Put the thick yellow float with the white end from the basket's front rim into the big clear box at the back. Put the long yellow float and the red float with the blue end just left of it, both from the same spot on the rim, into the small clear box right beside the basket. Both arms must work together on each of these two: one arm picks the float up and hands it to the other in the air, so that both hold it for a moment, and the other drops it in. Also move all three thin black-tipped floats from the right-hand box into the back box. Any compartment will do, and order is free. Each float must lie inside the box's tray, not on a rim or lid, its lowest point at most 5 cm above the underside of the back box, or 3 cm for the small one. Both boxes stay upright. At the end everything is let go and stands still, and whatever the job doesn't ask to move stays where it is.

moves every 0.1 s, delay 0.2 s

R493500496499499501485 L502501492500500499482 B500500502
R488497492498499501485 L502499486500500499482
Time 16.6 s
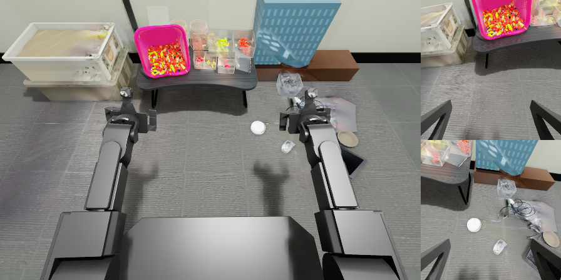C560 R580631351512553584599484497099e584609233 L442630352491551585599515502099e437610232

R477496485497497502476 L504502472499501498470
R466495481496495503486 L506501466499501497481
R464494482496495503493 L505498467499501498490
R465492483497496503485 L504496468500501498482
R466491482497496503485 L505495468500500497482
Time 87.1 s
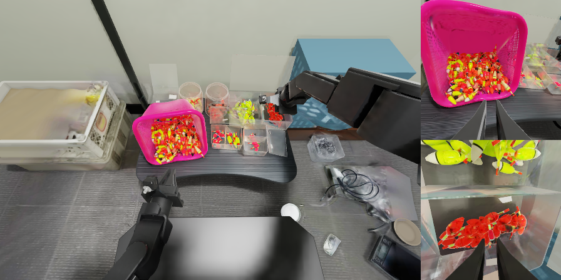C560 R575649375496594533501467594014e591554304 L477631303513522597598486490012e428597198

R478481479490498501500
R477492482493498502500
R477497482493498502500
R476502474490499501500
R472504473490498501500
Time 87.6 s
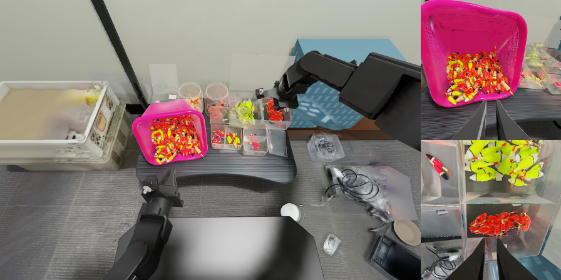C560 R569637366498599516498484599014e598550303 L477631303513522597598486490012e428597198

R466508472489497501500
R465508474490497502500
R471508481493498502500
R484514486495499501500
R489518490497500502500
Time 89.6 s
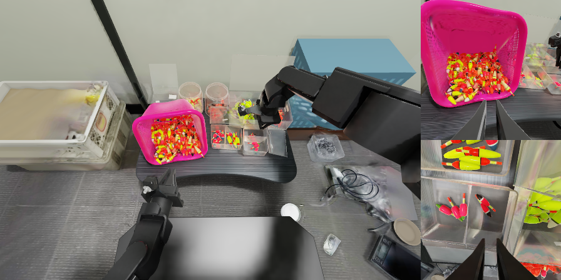C560 R555648352498600496494504600014e587556304 L477631303513522597598486490012e428597198

R498502498
hold
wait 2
R500502500
R499505501
R499510501
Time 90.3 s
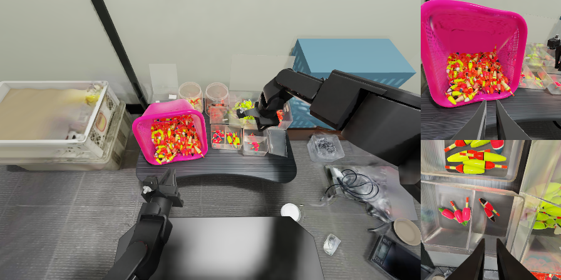C560 R554649351498600495494505600014e586557304 L477631303513522597598486490012e428597198

R498513501
R500508501
R503507500
R503508501
R502509500
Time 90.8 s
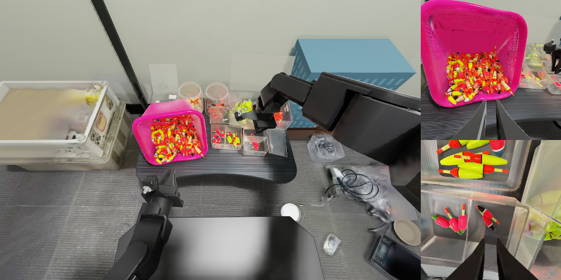C560 R553654351498600495494505600014e582558305 L477631303513522597598486490012e428597198

R500506500
R501505500
R503507500
R502507500
R501506499
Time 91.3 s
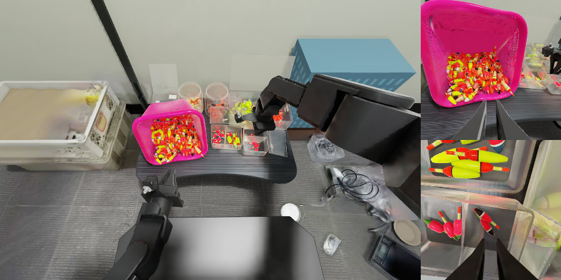C560 R553657351497600495494505600014e578558305 L477631303513522597598486490012e428597198

R501506498
R502505498
R502505497
R502505496
R502505496
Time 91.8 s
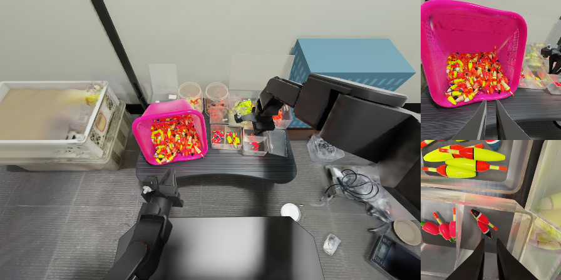C560 R553658352498600495494505600014e575558306 L477631303513522597598486490012e428597198

R502505496
R502505496
R502505496
R502505496
R502503496
R502502496
R500502496
R500499498
R500499500
R500500500
R504502501
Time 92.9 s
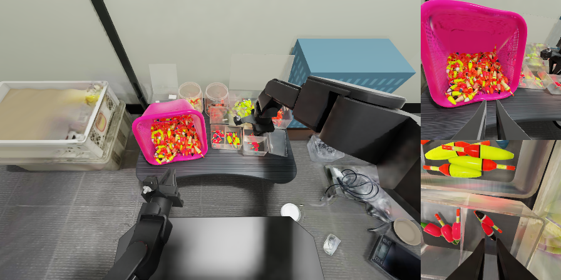C560 R553659350500600495493505600014e575559306 L477631303513522597598486490012e428597198

R503503501
R505502501
hold
hold
hold
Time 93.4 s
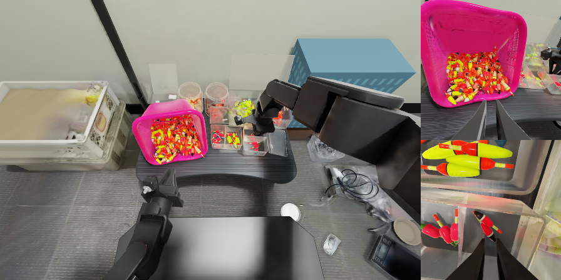C560 R554660351498600494495505600014e575559306 L477631303513522597598486490012e428597198

hold
R499499500
R498499498
R496500497
R495501496
R497500497
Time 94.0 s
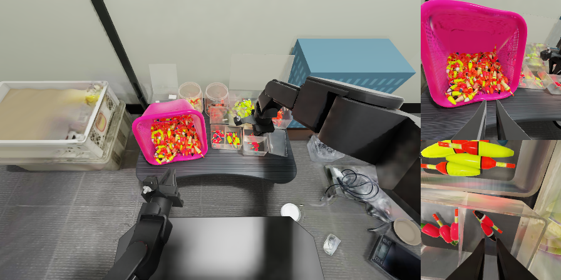C560 R553660350500600495493505600014e575559306 L477631303513522597598486490012e428597198

R497499499
R498499500
R500500500
R500500500
hold
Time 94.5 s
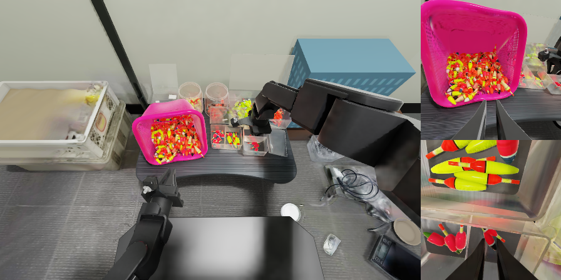C560 R551660349500600495493505600014e575560305 L477631303513522597598486490012e428597198

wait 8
R501501500
hold
hold
R501501499500500500486
R501501499500500500486
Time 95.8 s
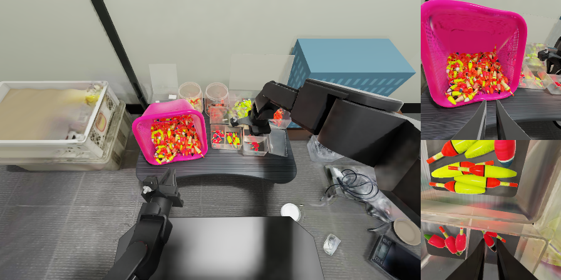C560 R550660349498600495494505600014e575560305 L477631303513522597598486490012e428597198

R501501500500500500495
R502501500500501500495
R502500500500500499495
R501498500
R501496500
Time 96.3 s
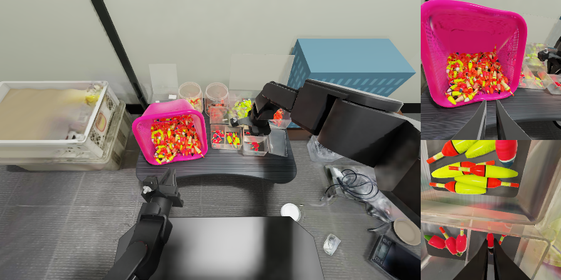C560 R550660349498600495494505600006e575560305 L477631303513522597598486490012e428597198

R500495501
R500494501
R499495501
R499497501
hold
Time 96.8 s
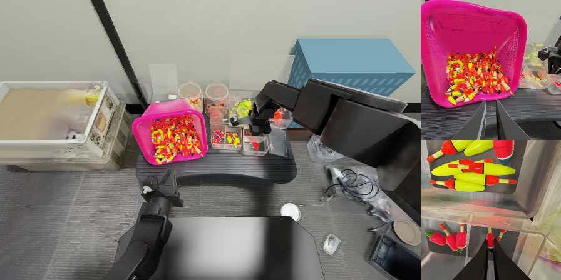C560 R550659349499600495494505600006e577560305 L477631303513522597598486490012e428597198

hold
R500495501
R500492501
R501482502
R501474502
R501464504506500502495
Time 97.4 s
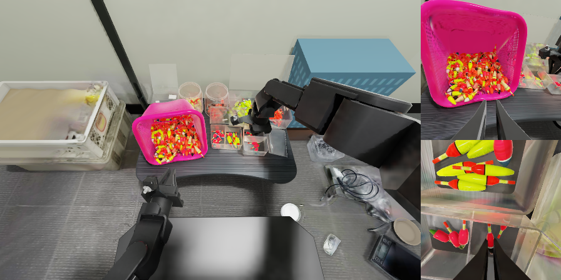C560 R550658349499600495494505600006e578560304 L477631303513522597598486490012e428597198

R500458503509501503495
R505462506513500505495
R511469513515500504495
R518481519514500502495
R521491525513500502495
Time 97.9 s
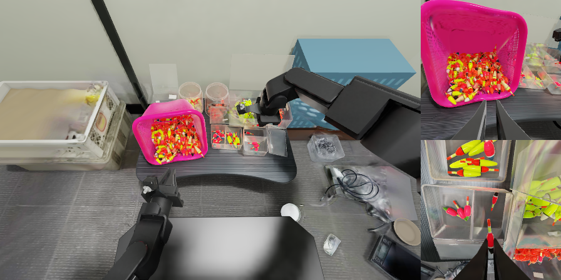C560 R554641351498600506499494600006e598560298 L477631303513522597598486490012e428597198

R521496523510501500495
R525498525509502499495
R530499529511502499495
R529499526509503499495
R526508519506503498495
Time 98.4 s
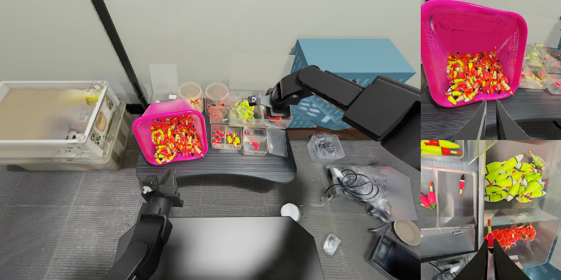C560 R562638363492596527500473596006e605558295 L477631303513522597598486490012e428597198

R520513517504502498495
R512512512502501498495
R501511510
R491510508
R491510506
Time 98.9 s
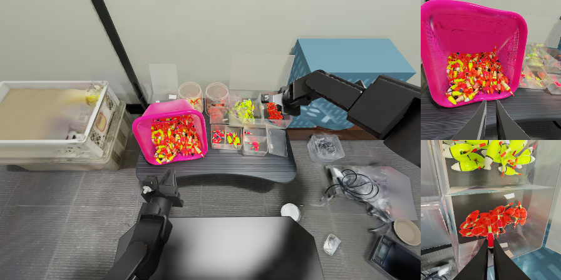C560 R574643370494593535505465594006e604556296 L477631303513522597598486490012e428597198

R495508505
R497507505
R495505504
R493504504
R493505505
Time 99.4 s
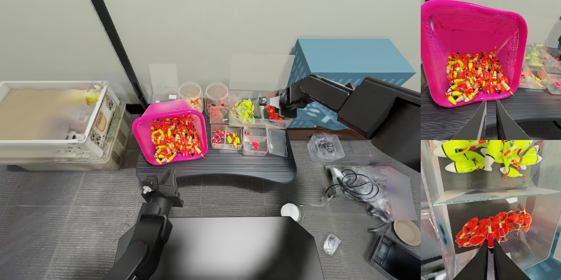C560 R573648371494593535505465593006e600558298 L477631303513522597598486490012e428597198

R493507505
R494504504
R494500504
R495498504
R494498504
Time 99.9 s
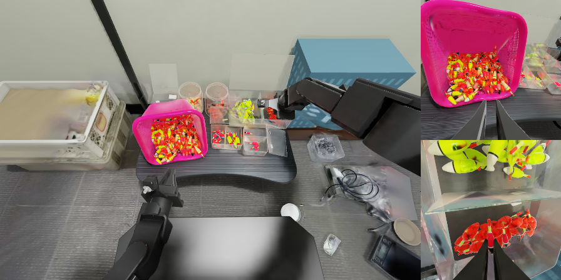C560 R573651372494593535505465594006e597558299 L477631303513522597598486490012e428597198

R493497504
R493497504
R493497503
R496498502
hold
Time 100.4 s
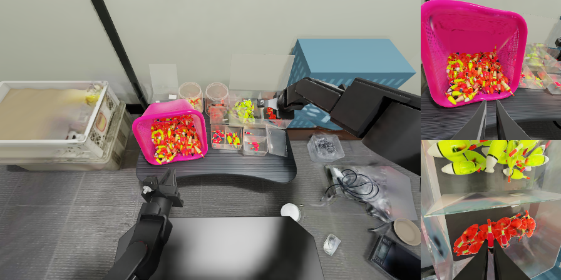C560 R572651372494593535505465594006e596558299 L477631303513522597598486490012e428597198

hold
hold
R499500501500500500514
R500500500500500500511
R499500500500500500508
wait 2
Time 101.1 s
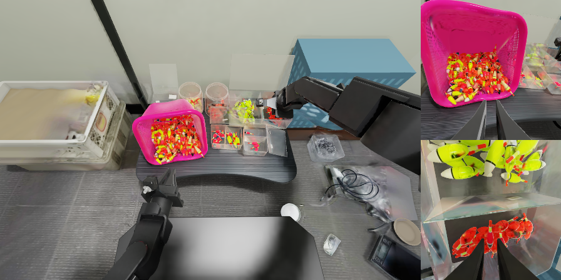C560 R571650373494593536504464593015e595558300 L477631303513522597598486490012e428597198

hold
R500493498
R501487496498500501500
R497475491496500504500
R504465489495503504500
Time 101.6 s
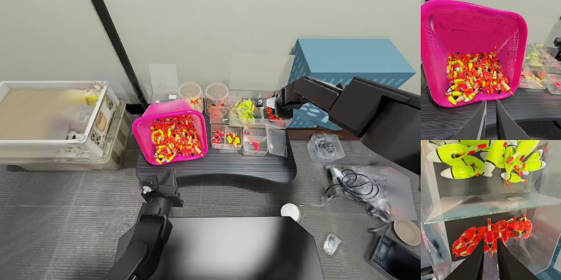C560 R570650372495594535502465594015e596558299 L477631303513522597598486490012e428597198

R494469486496503505500
R482479482496502505500
R478490482496500506500
R480500477495500505500
R482503474493503504500
